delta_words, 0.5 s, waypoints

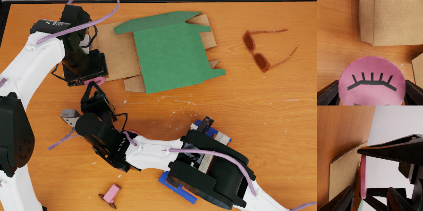R -188 757 375, -27 19 94, -20 -97 14, 39. L -197 771 419, 16 98 10, 96 -18 22, 67. Camera 850, -2 92 40, 100 2 0

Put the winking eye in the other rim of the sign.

R left 2 down 11 away 16 cw 1 tipright 1 close 1 L left 1 up 1 near 1 tipaway 0 close 5
